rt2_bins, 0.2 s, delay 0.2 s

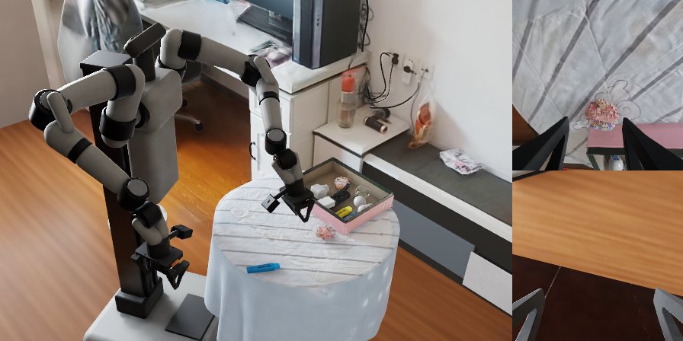R 247 -453 179, -1 0 -100, 98 -22 -1, 89. L 486 -17 120, 22 4 -98, -72 68 -13, 45. Camera 846 -1387 1249, -29 77 -56, 94 35 0

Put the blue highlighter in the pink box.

0 128 128 128 128 128 128 2 116 107 125 133 131 119 125
